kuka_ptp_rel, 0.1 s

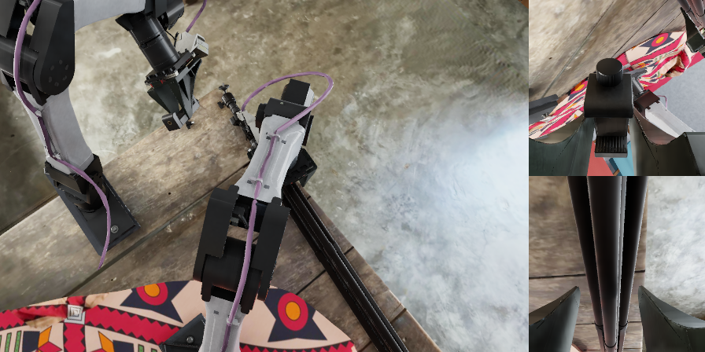R joints 36 126 96 -61 0 -49, 334 -15 50, -1 -1 -100, 99 -11 -1, 51. L joints 26 107 72 -77 39 -4, 246 219 137, 0 -70 -72, 62 -56 55, 30. Camera 133 -187 893, 20 25 -95, 79 -62 0

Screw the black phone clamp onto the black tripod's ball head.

R: PTP_REL {A1 0.00, A2 0.00, A3 -0.09, A4 0.03, A5 0.00, A6 0.00}
R: GRIP(51.8)
L: GRIP(0.0)
